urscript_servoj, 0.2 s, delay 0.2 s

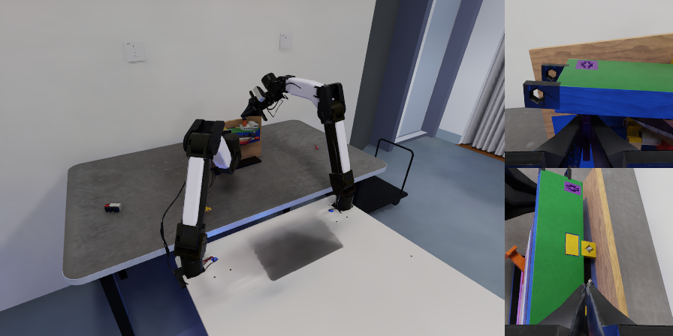R joints 8 108 108 -47 -45 -74, 466 -123 258, 37 75 -55, 88 -8 47, 0. L joints -45 119 64 61 -49 10, 466 31 174, 100 7 2, 7 -99 -10, 5. Camera -577 430 666, 75 -43 -49, -50 -87 0
servoj([0.1365, 1.8857, 1.8861, -0.8146, -0.7854, -1.2868]) # right
rq_move(255) # right
servoj([-0.7878, 2.0722, 1.1213, 1.0603, -0.8512, 0.1764]) # left
rq_move(241) # left

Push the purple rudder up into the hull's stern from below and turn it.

servoj([0.2875, 2.0166, 2.0905, -0.8899, -0.6316, -1.3900]) # right
rq_move(255) # left
